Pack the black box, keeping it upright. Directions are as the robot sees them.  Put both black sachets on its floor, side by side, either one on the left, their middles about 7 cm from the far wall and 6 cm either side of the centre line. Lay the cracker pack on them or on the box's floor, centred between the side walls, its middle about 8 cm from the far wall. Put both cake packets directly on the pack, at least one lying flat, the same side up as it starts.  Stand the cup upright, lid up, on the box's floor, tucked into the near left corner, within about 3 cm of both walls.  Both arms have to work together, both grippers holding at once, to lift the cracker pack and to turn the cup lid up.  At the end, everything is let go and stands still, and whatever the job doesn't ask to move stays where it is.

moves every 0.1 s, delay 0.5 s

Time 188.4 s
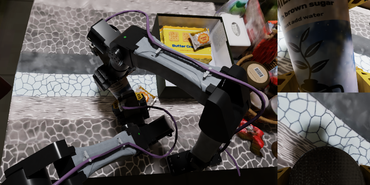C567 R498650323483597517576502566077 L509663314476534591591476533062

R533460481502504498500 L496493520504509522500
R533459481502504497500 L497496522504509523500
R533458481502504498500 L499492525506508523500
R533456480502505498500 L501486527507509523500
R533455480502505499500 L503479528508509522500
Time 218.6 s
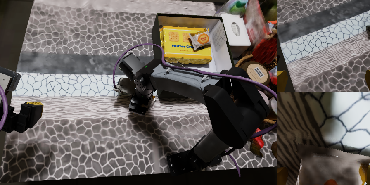C567 R526679314502600509526491596089 L442627297525574562595493470093

R498497502
R498497502
R499498501
R499498501
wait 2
R500499500501500500495
R500499500501500500495
R500499500501500500494
R500499500500500500494
R501499500500500499494
R501499500500500500494
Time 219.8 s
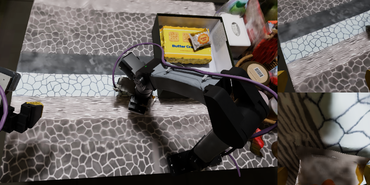C567 R526679315502600510526490596087 L442627297525574562595493470093

R500499499500500500494
R501499499500500499494
R501499499500500499494
R501499499500500499494
R501499500500501499495
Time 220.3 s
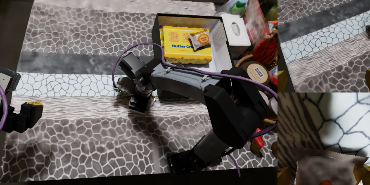C567 R526679315501599510526490596079 L442627297525574562595493470093

R501499500500501499507
hold
R502500499
R503500499
R503500499
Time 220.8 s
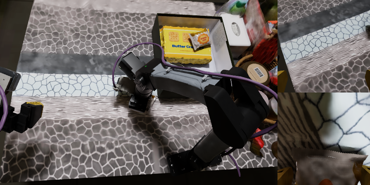C567 R526679315501599510526490596075 L442627297525574562595493470093

R503500499
R502500498
R502500498
R502500498
R503500499
R502500499
R502500498
R502500498
R502501498
R501492500500500500500
R500482501501500501500
R501469500
R502458498
R503448495
R504443492
R505440489497499497500
R506440486497498496500
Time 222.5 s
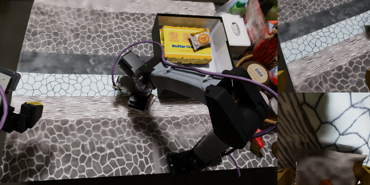C567 R525676316500599511526489596075 L442627297525574562595493470093

R508439485498496497500
R510438484499494498500
R513437487504493502500
R514437490508492505500
R516437495512491507500
